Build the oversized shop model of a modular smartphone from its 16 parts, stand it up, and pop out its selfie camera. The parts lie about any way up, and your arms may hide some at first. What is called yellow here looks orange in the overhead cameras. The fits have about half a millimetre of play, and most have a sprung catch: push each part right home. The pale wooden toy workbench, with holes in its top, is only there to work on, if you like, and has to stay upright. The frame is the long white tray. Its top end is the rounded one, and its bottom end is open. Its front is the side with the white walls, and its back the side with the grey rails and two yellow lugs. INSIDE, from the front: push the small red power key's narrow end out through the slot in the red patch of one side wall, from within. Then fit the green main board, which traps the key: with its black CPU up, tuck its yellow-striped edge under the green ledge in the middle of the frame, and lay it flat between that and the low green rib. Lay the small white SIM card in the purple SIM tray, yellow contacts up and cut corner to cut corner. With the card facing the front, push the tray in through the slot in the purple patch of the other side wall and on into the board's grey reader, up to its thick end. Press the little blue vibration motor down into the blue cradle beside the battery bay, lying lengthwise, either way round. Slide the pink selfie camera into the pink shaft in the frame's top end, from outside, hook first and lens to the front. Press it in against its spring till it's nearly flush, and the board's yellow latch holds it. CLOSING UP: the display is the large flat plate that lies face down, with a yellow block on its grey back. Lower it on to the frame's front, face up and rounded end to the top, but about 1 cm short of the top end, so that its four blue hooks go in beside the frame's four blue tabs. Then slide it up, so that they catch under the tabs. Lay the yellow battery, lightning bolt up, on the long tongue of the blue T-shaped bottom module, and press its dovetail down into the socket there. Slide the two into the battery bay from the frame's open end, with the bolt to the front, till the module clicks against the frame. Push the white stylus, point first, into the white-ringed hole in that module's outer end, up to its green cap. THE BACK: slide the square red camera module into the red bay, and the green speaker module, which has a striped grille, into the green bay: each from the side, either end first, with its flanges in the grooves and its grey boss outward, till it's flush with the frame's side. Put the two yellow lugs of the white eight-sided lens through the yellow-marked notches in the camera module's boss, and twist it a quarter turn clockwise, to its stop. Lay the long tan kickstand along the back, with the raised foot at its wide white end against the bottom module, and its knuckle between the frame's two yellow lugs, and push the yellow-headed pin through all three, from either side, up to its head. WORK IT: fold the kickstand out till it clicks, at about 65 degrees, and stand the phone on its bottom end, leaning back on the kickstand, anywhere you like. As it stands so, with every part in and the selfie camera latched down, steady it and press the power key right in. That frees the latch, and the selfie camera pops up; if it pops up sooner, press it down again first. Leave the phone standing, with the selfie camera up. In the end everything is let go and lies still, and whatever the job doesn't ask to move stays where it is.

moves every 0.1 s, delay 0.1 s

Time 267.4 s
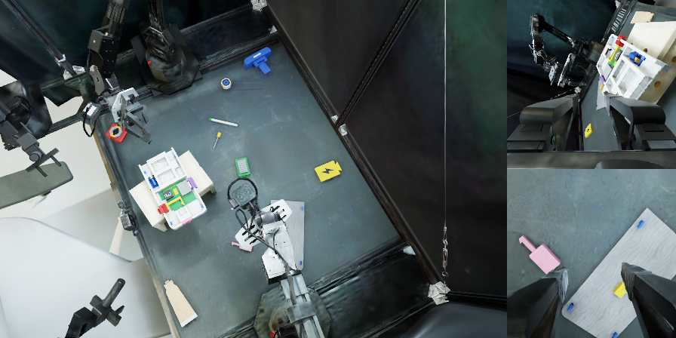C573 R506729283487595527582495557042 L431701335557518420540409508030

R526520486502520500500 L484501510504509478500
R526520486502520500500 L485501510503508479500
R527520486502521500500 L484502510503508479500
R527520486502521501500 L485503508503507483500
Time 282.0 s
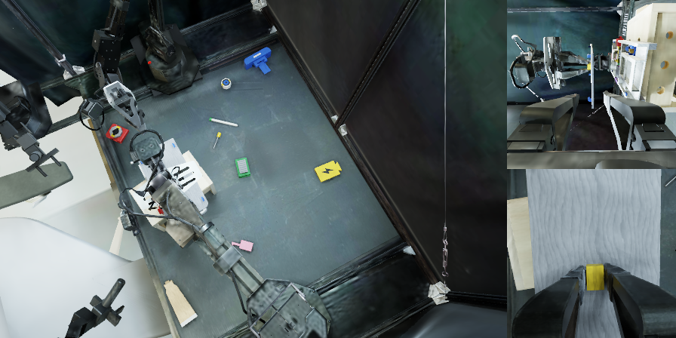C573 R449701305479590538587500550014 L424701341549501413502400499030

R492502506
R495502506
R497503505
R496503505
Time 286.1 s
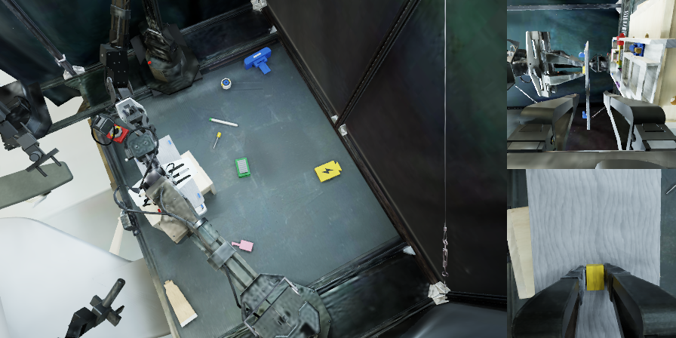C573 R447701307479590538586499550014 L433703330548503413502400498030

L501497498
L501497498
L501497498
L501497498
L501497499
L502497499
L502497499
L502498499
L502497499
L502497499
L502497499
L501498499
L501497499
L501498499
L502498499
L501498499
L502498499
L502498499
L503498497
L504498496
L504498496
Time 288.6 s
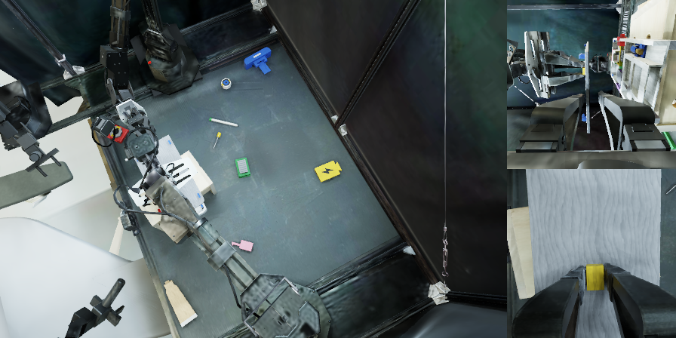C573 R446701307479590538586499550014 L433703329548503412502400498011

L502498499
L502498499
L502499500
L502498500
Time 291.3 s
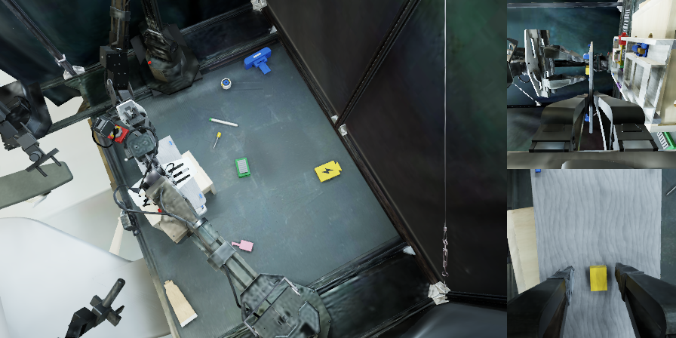C573 R447701307479590538586499550032 L434703328549503413502400498004

R507478488502502499500
R509477482507504499500
R511480477511507499500
R514486473516507500500 L499499500502501497497
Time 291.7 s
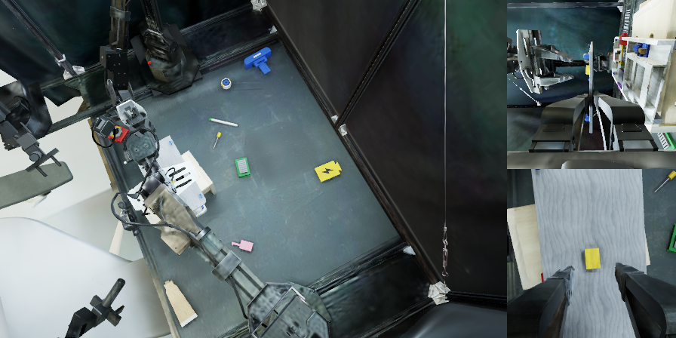C573 R449693303481587545589496545032 L434702328549502413502400499004

R515490472518506500500 L499500501504501494497
R516495473519504501500 L498499502507500489497
R516498475519502502500 L498498502509500484497
R517502475519499505500 L498498502511500482497
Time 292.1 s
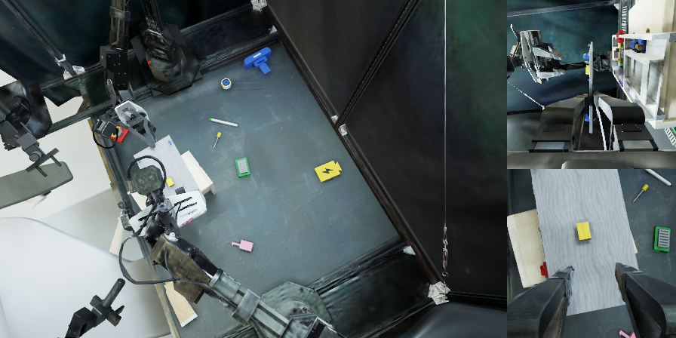C573 R454688293481574564593492536032 L434702328549503413492401492004

R517506473519496506500 L496497502511501481497
R516511473518493507500 L495497503511501481497
R515516472517491507500 L494497503511502481497
R514520474515490506500 L495498503511501481497
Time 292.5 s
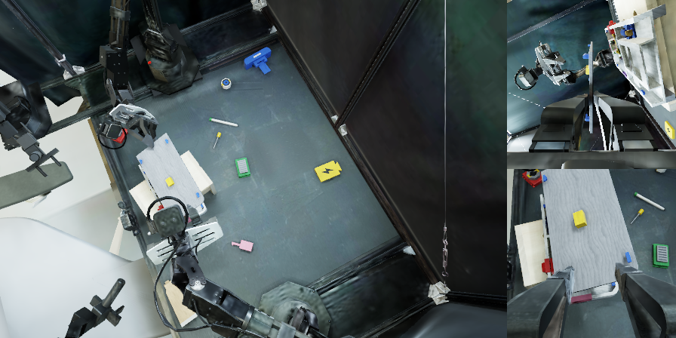C573 R460687284470554578592497538032 L433702328550503413468408478004

R512522475513489506500 L495499503511501480497
R509522481509491503500 L496499503512501480497
R507519486507493500500 L495500503512501480497
R503516493504496498500 L496500504512501481497
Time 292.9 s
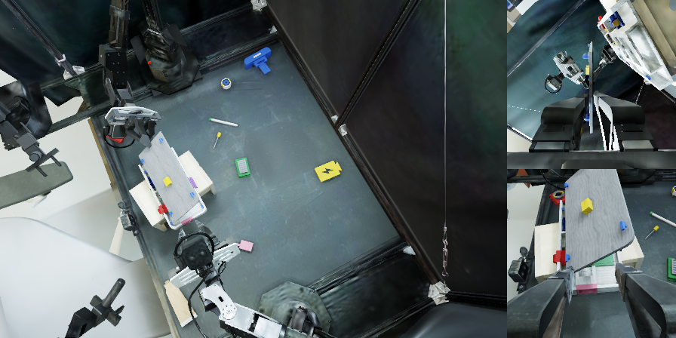C573 R464691276455538581588503548032 L432701328550503413446423466004

R500514498501499496500 L495500503512501481497
R499512501500500495500 L496500504512501480497
R499512501500500495500 L496500504512501480497
R499512501500500495500 L496501504511501480497
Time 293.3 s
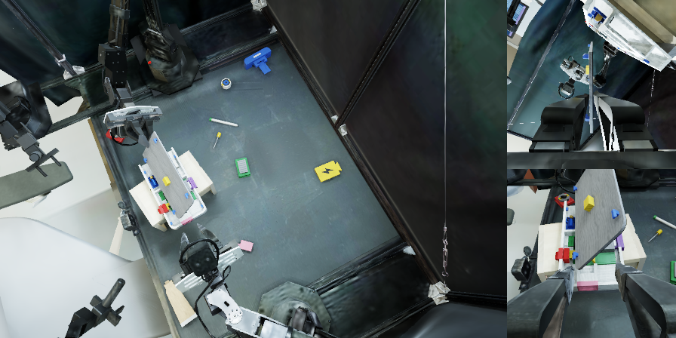C573 R465691275452535580586503550032 L431701329550504414430444456004

R499511501500501495500 L496503504512501480497
R499512501500501495500 L496504504512501480497
R499513501499500495500 L496504504513501480497
R499512502499500495500 L496503505512501480497
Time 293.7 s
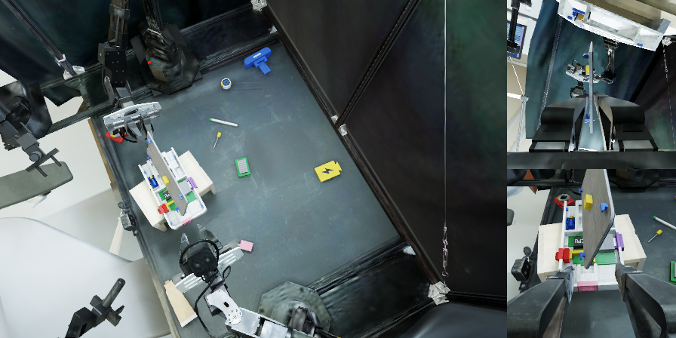C573 R465691274452535581586502550032 L431701329551503414419469451004

R500513502499501495500 L496504504512501480497
R500511503500501496500 L496504504512501480497
R500510503500501496500 L497504504512501481497
R500512503500501495500 L498505504512501481497
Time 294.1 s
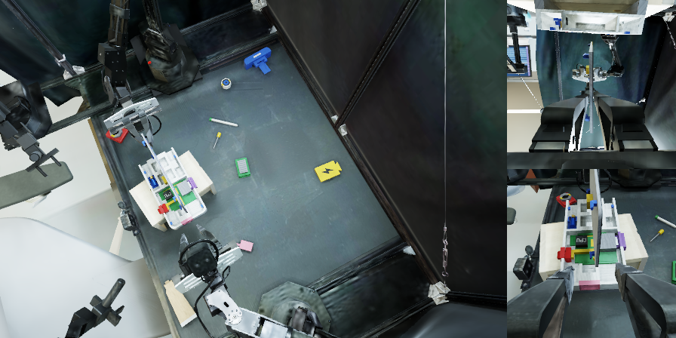C573 R465691274452535580586503551032 L430702329551503414414497449004

R500511502500501495500 L498505504512501480497
R501512502500501495500 L498506504513501479497
R500511503500501495500 L499506503513501479497
R500512503500501495500 L499507503513501479497
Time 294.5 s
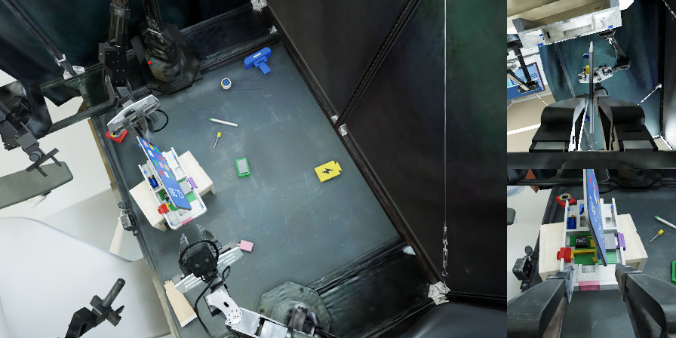C573 R465691274452535580586502551032 L430703330552503414417524450004

R501512503499501495500 L499506503513501479497
R500512502499501495500 L500508503513501479497
R500512502499501496500 L500509503513501479497
R500512503500501496500 L500510503513500478497
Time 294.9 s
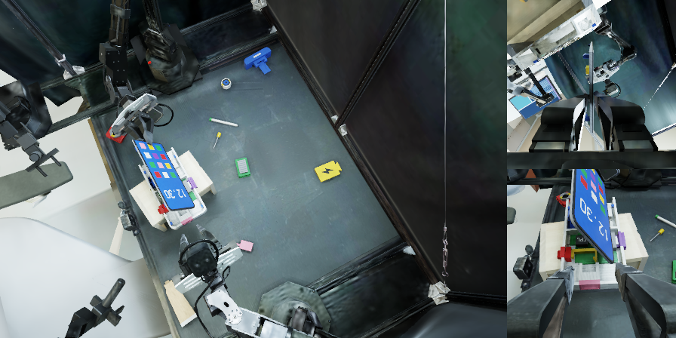C573 R465691274452536580586503551032 L430704330551503414425550457004

R500511503500501495500 L501510503514500478497
R501512503500501495500 L501510503514500477497
R500511503500501495500 L501510503514501477497
R501512503500501495500 L502511503513500478497
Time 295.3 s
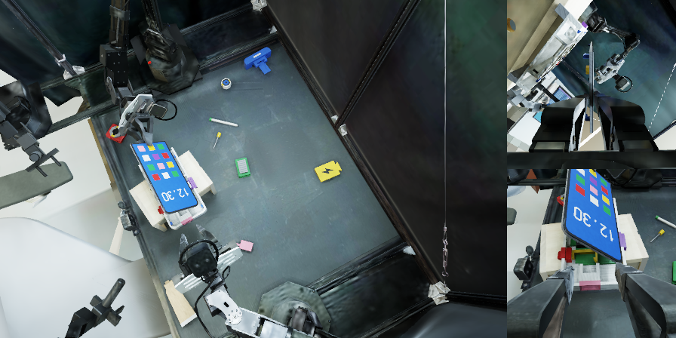C573 R465691274451535580586503551032 L430706330552502414441573466004

R500511502500501495500 L502512503513500478497
R500512503500501495500 L501512503514500478497
R501512503500501495500 L502512504514500478497
R501512503499501495500 L502512504514501478497
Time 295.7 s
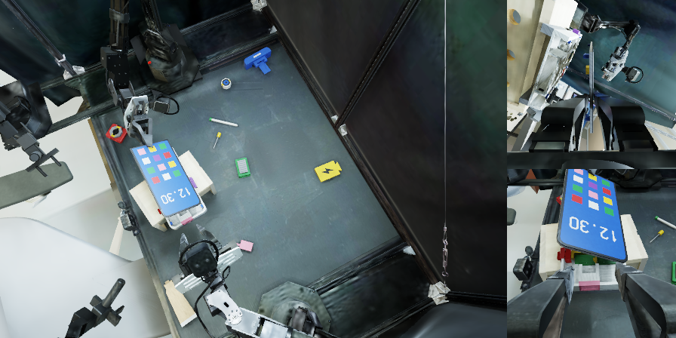C573 R465691274452535580586502551032 L430708330552502415461589478004

R501512502499501495500 L502512504513501478497
R500511502499501495500 L502513504513500478497
R500511503500501495500 L501512504513500478497
R500511503500501496500 L501510504511500483497
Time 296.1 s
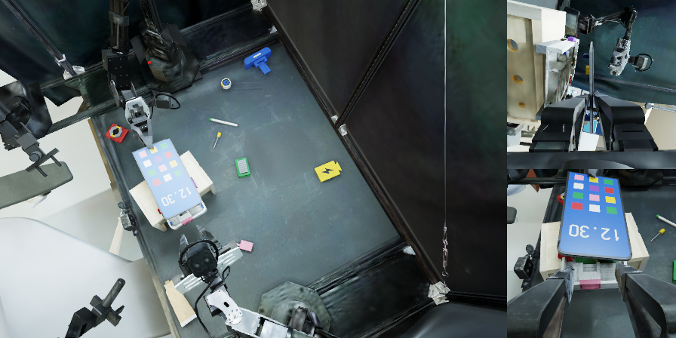C573 R465692274451536580586503551032 L431711331552501414484598492004

R500511503500501495500 L501509504508500488497
R501511503500501495500 L501507503506500492497
R501511503500501495500 L501507503504500495497
R500512503500501495500 L500505503503501496497
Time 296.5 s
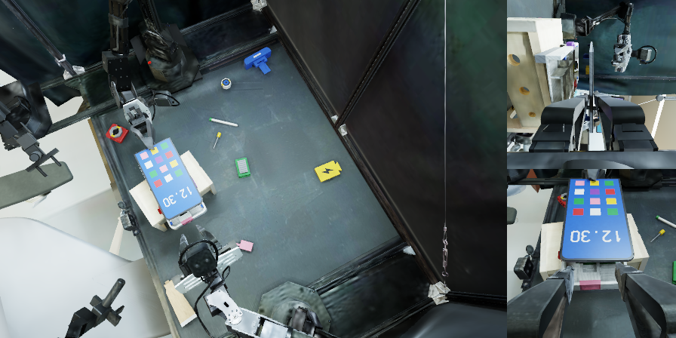C573 R464691274451535580586503551032 L431712331552501415495600498004

R501511503500502496500 L501504504503501497497
R501511503500501495500 L501505504503500497497
R501512503499501495500 L502504504503500497497
R500513503499501495500 L502505504503500497497
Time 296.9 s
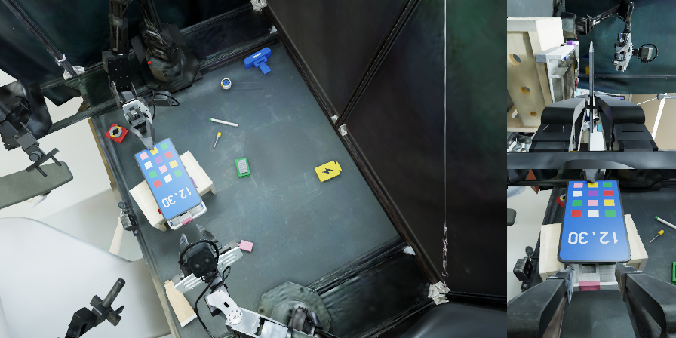C573 R465691274451535580586503551032 L431712331552501414495600499004

R501512503500502495500 L502504504502500497497
R501512503500502495500 L502504504502500497497
R501512503500501495500 L502504504502500497497
R500513502499501495500 L502505504503500498497
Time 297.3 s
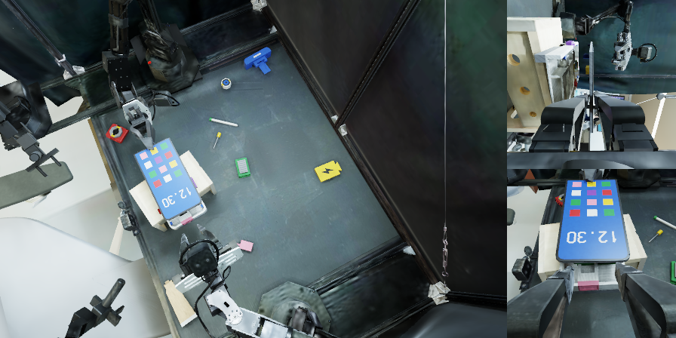C573 R465691274452535580586502550032 L431712331552501414496600498004

R500512503499501495500 L502505504503500498497
R500512502500501495500 L502505504503500498497
R500511503500501495500 L502504504502499497497
R500511503500501495500 L502504504502499497497
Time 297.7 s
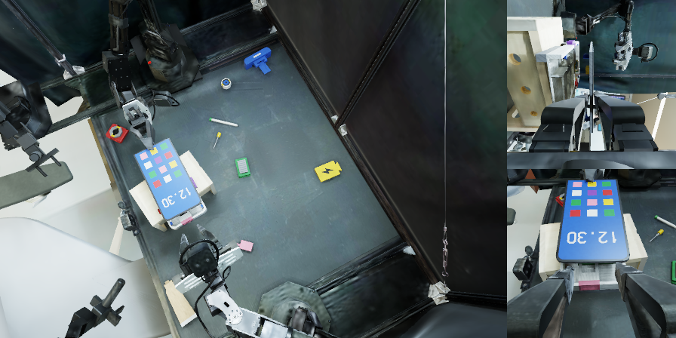C573 R465691274452535580586503551032 L431712331551501414496600499004

R500512502500501495500 L502503504502500498497
R500512502499501495500 L501504503502500498497
R500512503499501495500 L501504503502500498497
R499512503500501495500 L502504504502500498497
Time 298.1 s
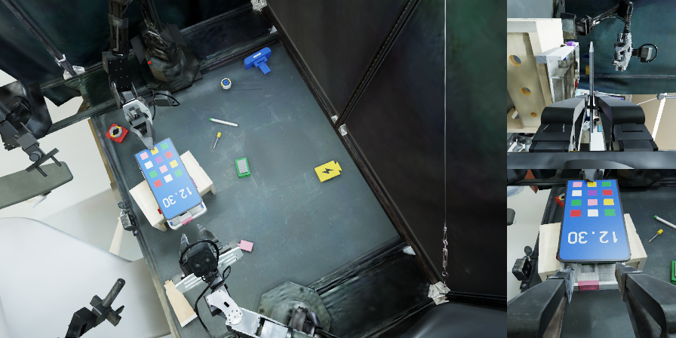C573 R465691274452535580586503550032 L431712331552501415496600499004

R499510502500501495500 L502504503502500498497
R499511503500501495500 L501503504502500498497
R499512502499501495500 L501504504502500498497
R499512502499500495500 L501504504502500498497
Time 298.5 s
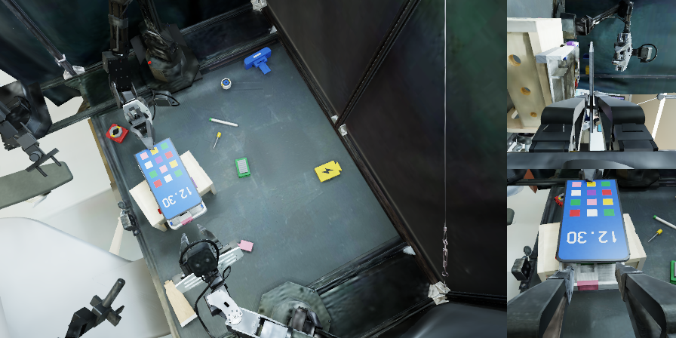C573 R465691274452535580586502550032 L431712331552501414496600498004

R499511502500500495500 L501504503503500497497
R499511503500501496500 L501504504502500498497
R500511503500501496500 L501504503502500497497
R500512502500501495500 L501503504502500497497
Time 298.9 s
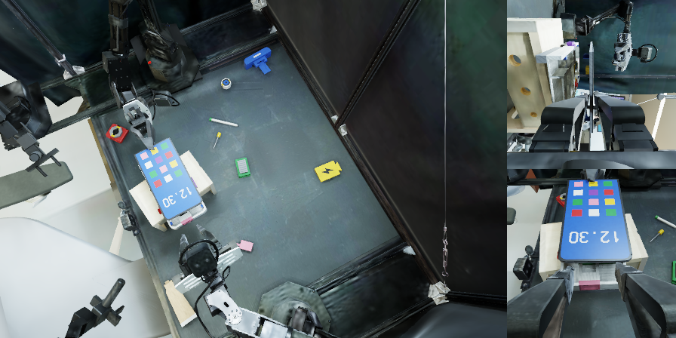C573 R465691274452535580586503551032 L431712331552501415496600499004

R501511503500501495500 L501504504503500498497
R500512503499501495500 L501504503503500498497
R501512503499501495500 L501503503502500497497
R501512503500501495500 L502504504502500497497
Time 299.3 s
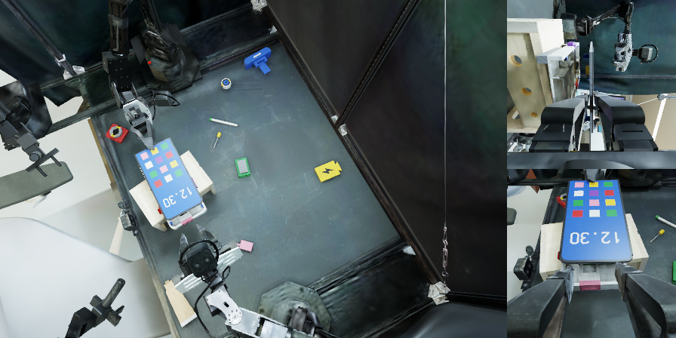C573 R465691274451535580586503551032 L431713331552501415496600499004

R501511503500501495500 L501503503502501497497
R501511503500501495500 L500504503502501498497
R501512503500501495500 L502504504503500498497
R501512503500501495500 L501504504503500498497
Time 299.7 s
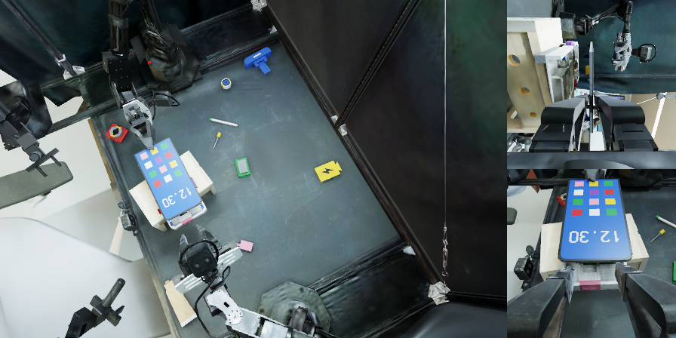C573 R465691274451535580586503551032 L431712331552501414496600498004

R500512503500501495500 L502504504502500498497
R501512503500502495500 L501504504502500498497
R501512503500501495500 L502504504502500497497
R500512503499501495500 L502504504502500497497
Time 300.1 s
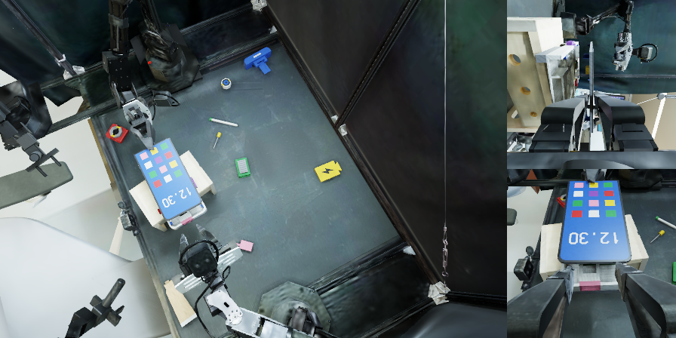C573 R465691274451535580586503551032 L431712331551501414496600499004

R500512503499501495500 L501504504502500498497
R500513502500501495500 L501505504503500498497
R501512503500501495500 L501504504503500498497
R501512503500501495500 L501504504502500498497
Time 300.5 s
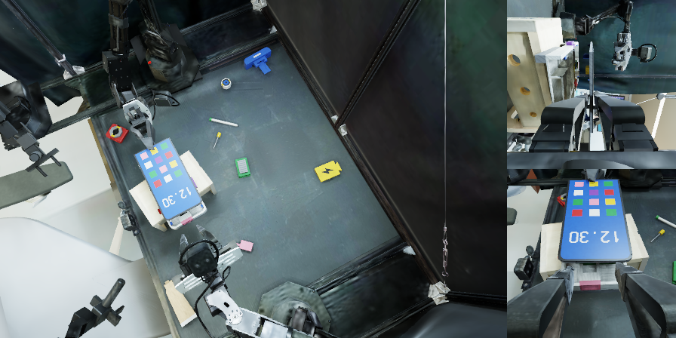C573 R465691274451535580586503551032 L431712331552501414496600499004

R501512503500502495500 L501503503502500497497
R501512503500501495500 L501503503502500497497
R501513503499501495500 L501505504503500497497
R500513502499501495500 L501505504503500498497
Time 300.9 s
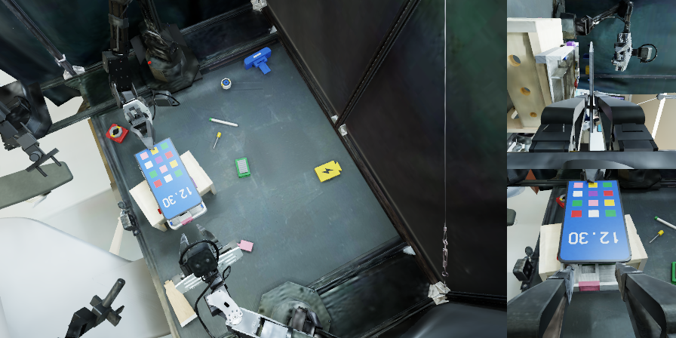C573 R465691274451535580586503551032 L431712331552501414496600498004

R500512503500501495500 L501504504502500497497
R500512503500501495500 L501504503502500497497
R501512503500501494500 L501504503503500497497
R500513503499501495500 L500505503503501498497
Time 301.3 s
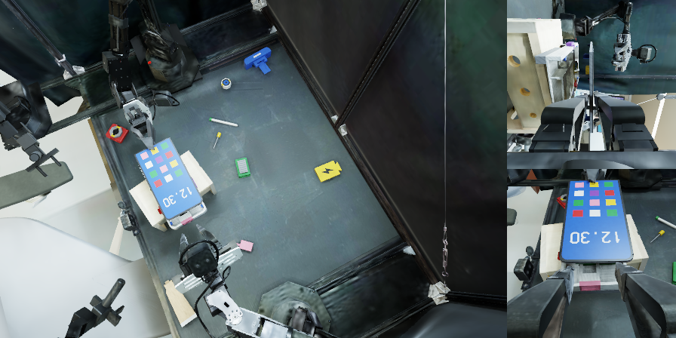C573 R465691274451535580586503551032 L431712331552501415496600498004

R500512503499501495500 L501504503503500498497
R501513503500501495500 L501504503502500498497
R500512503500501495500 L501503504502500498497
R500511503500501495500 L501502504502500498497
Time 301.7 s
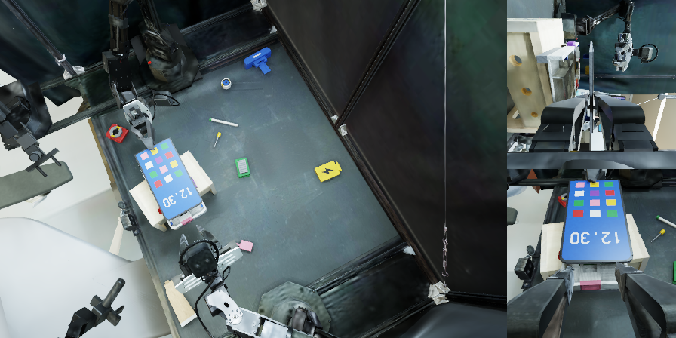C573 R465691274451535580586503551032 L431713331552501414496600499004

R500511503500501495528 L501505502503500496497
R500512503500501495528 L501506501503500496497
R501511503500501495516 L500508499504499494497
R501512503499502495500 L499508498504499494497
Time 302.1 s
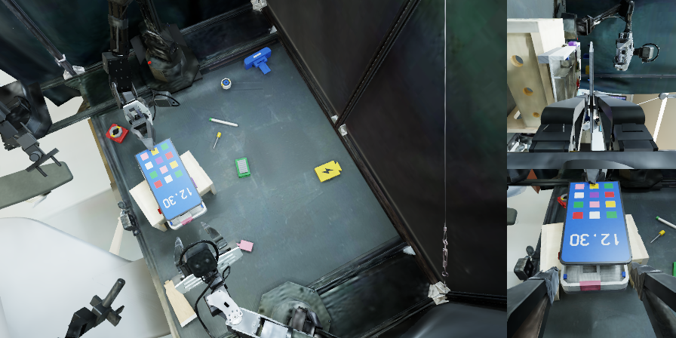C573 R465691274451535580586503551058 L431714331552502414497600500004

R501512503499502495500 L500507497503499494497
R500512503499501495500 L499505498503499495497
R500511503500501495500 L499505498503499495497
R499510503500501495500 L499505498503499495497
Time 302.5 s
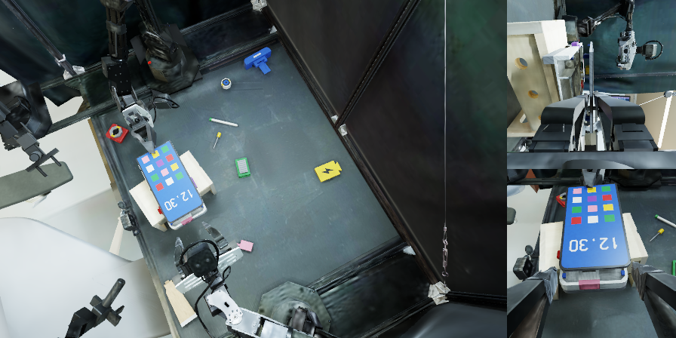C573 R465692274452535580586503551059 L431716329553502415501600502004

R500512503500501495500 L500504500502500496497
R500511503500501495500 L500502501502500497497
R500511503500501495500 L499501501502500497497
R500511503500501495500 L500502502502500497497
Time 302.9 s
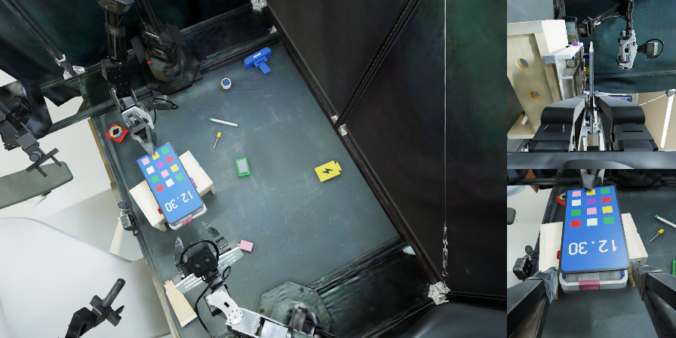C573 R465691274452535580586503551059 L431716329553501416503600503004

R500511503500501495500 L500502502
R500512503500501495500 L500502502
R500512503500501495500 L500502502
R500511503500501495500 L500501502
R500512503499501495500 L500501502
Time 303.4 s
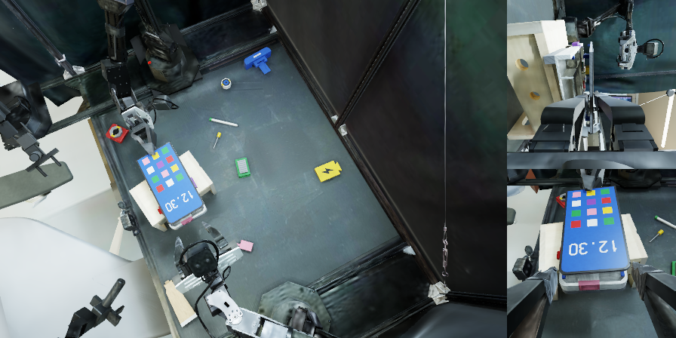C573 R465691274452535580586502551059 L431716329554501416503600504004

R500511503499501495500 L500501502
R500511503500501496500 L500501502
R499510503500501496500 L500501502
R500511503500501495500
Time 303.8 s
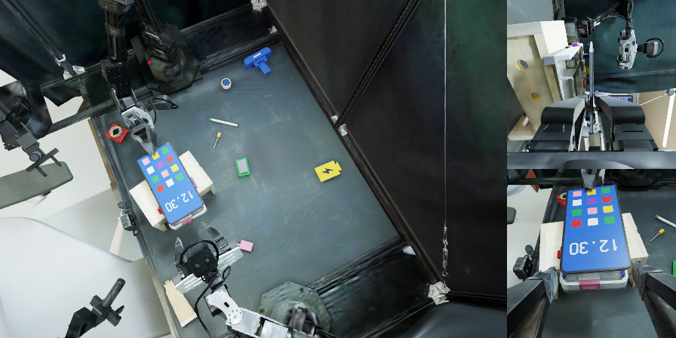C573 R465691274451535580586503551059 L431716329554501416504600504004

R500511502500501495500
R500512503500501495500
R500512503500501495500
R500511503499501495500
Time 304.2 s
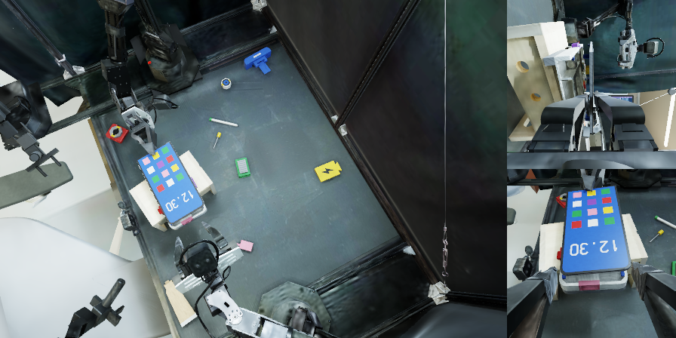C573 R465691274452535580586502551059 L431716329554501416505600505004

R500512502499501495500
R500512503499501495500
R500511503500501495500
R500511503500501495500
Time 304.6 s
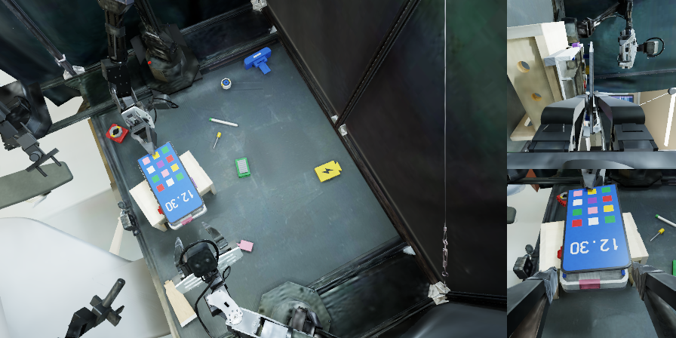C573 R465692274452536580586503551059 L431716329554501416505600505004

R500511503500501495500 L499501500
R500511503500501495500 L499503500
R500511503500501495500 L499506499
R499510503500501496500 L499509499
R500511503500501495500 L498508499
R500510503500501495500 L497507499
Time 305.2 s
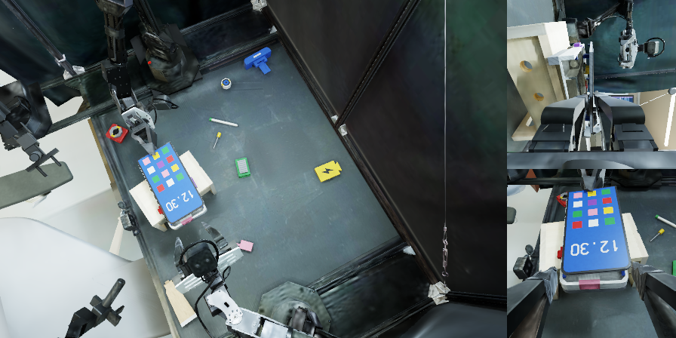C573 R465692274452535580586503551059 L431718329554501416505600505004

R500511503500501495500 L497505498
R500511503500501495500 L497504498
R500511503500501495500 L498503498
R500511503500501495500 L499503498
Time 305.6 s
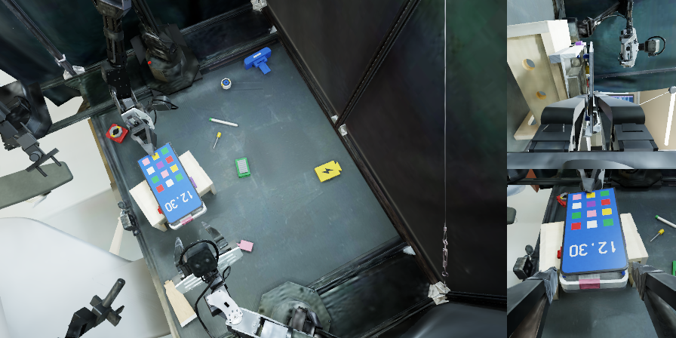C573 R465692274452535580586503551059 L430719329554501416506600505004

R500511503500501495500 L499503498
R500511503500501495500 L499503498
R500511503500501495500 L498502498
R500511503500501495500 L498503498
R500512503500501495500 L498502498
R500511503500501495500 L498502498
R500512503500501495500 L498502498
R500511503499501496500 L499503498
R500512502499501495500 L498502498
R500511503499501495500 L499503498
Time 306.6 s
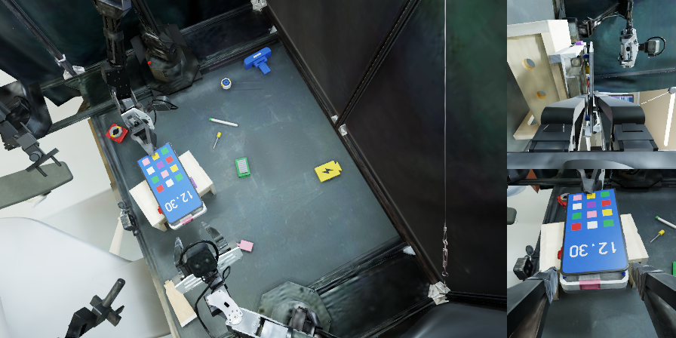C573 R465691274451535580586503551059 L430719329554501416506600504004

R501511503500502495500 L499502498
R500510503500501496500 L499502499
R500510503500501496500 L499502498
R500510503500501496500 L499503498
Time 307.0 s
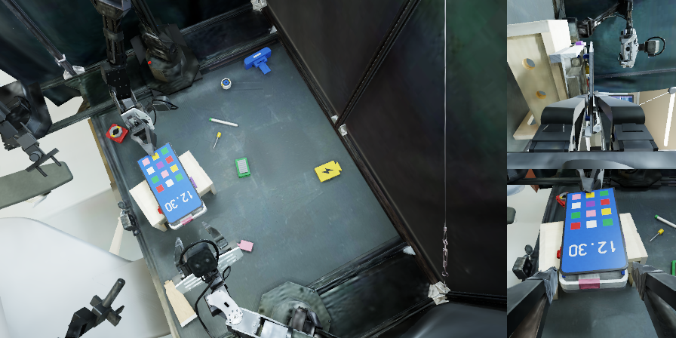C573 R465692274452535580586502551059 L430719329554500416506600504004

R500511503500501495500 L498502498
R500512503500501495500 L499502499
R500511503500501495500 L499502499
R500512503500501495500 L499502499
R500512503499501495500 L499503499
R500512503499501495500 L499504498
R500512503500502495500 L498504498
R500511503500502495500 L498505497
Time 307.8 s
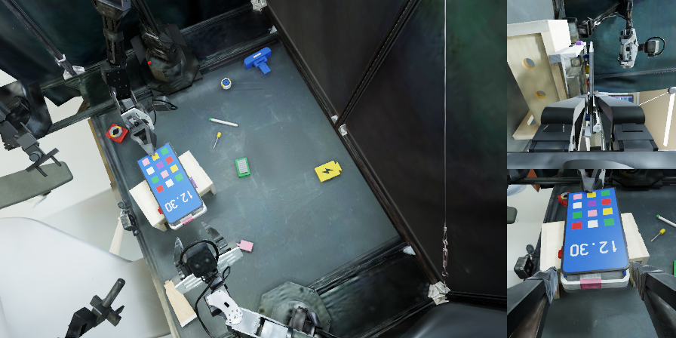C573 R465692274451535580586503551059 L430719329554500416506600504004

R501510503500501495500 L498505497
R499511502500500496500 L498505497
R499511502500501496500 L498506498
R500511503500501495500 L498506498
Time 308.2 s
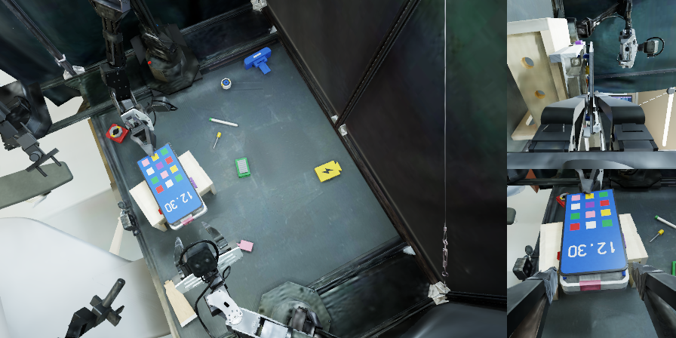C573 R465691274452535580586503551059 L430719329554500416506600503004

R500511503499501495500 L498506498
R500511502499501495500 L498505498
R500511503500501495500 L498506499
R500510503500501495500 L498505498
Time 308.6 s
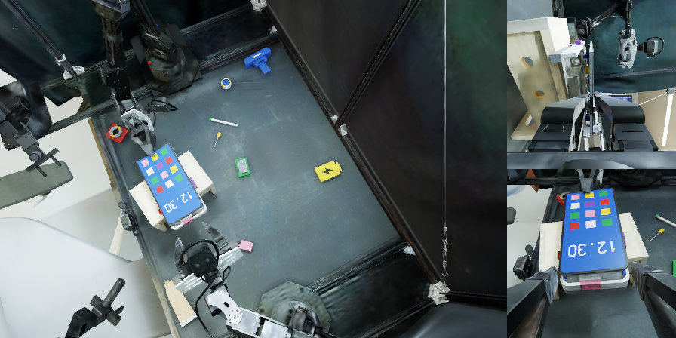C573 R465692274452536580586503551059 L430719328554499416506600503004

R500510503500501495500 L498506499
R500510503500501496500 L498505499
R500511503500501495500 L498505498
R500511503500501495500 L498506499
R500511502500501495500 L498506499
R500512503500501495500 L498505499
R500512503500501495500 L498505499
R499511503500501495500 L498505499
R500511503500501495500 L498506499
R500511503500501495500 L498506499
R500511502499501496500 L498505499
R500512502499501496500 L498505499
R500511503500501495500 L498506499
R500511503500501495500 L498505499
R500511503500501495500 L499505499
R500511503500501495500 L498506498
R500511503500501495500 L499505499
R500510503500501495500 L499504499
R500511503500501495500 L500501499501500500497
R500512503499501495500 L500499499
R499511503499501495500 L501498500502499500497
R500512503500501495500 L502497500
